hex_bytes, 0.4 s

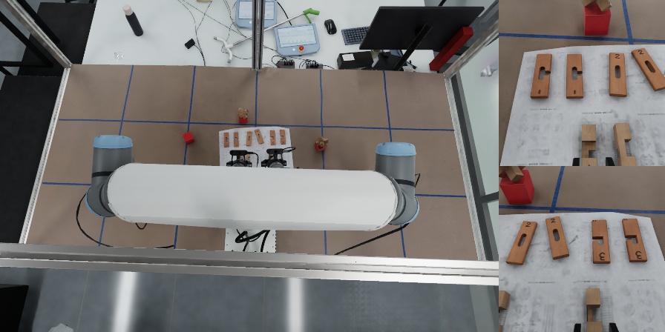R 116 1561 533, -3 84 54, 100 1 4, 29. L -63 1563 526, 0 84 54, 100 0 0, 28. Camera 1635, -1 95 30, 100 1 0

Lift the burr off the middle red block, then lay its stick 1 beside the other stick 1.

7FF801804800800800AD97FF801800800800800ADC
